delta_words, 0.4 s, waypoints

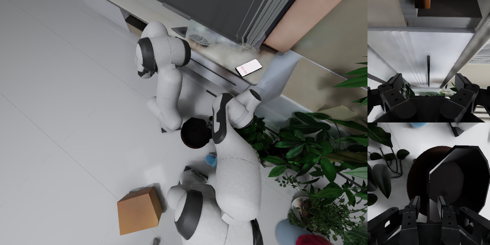R 188 735 163, -39 90 -20, -79 -44 -44, 30. L -14 723 656, 100 2 6, 2 -100 3, 85. Camera 825, 1 97 23, 100 -1 0

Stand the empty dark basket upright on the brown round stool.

R right 18 up 56 away 6 tipnear 1 ccw 1 open 44 L right 0 close 1
